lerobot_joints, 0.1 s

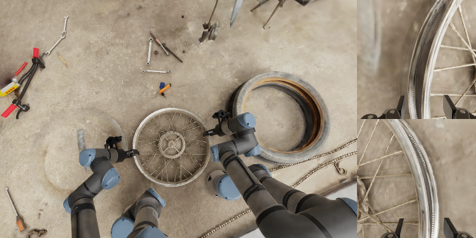R joints -94 -76 -151 -38 115 3, 288 -299 59, 12 42 -90, -8 -90 -43, 54. L joints -66 -79 -142 -62 69 32, 330 155 57, -4 -42 -91, -8 -90 42, 54. Camera 163 -61 1051, 27 -10 -96, -35 -94 0
{"right_j1.pos": -94.0, "right_j2.pos": -75.9, "right_j3.pos": -150.7, "right_j4.pos": -37.7, "right_j5.pos": 115.1, "right_j6.pos": 3.1, "right_grip.pos": 61, "left_j1.pos": -65.8, "left_j2.pos": -79.1, "left_j3.pos": -141.8, "left_j4.pos": -62.2, "left_j5.pos": 68.8, "left_j6.pos": 31.6, "left_grip.pos": 61}

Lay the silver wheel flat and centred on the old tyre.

{"right_j1.pos": -93.7, "right_j2.pos": -76.2, "right_j3.pos": -151.0, "right_j4.pos": -37.0, "right_j5.pos": 115.0, "right_j6.pos": 3.4, "right_grip.pos": 61, "left_j1.pos": -65.8, "left_j2.pos": -79.2, "left_j3.pos": -142.0, "left_j4.pos": -62.0, "left_j5.pos": 68.8, "left_j6.pos": 31.6, "left_grip.pos": 62}
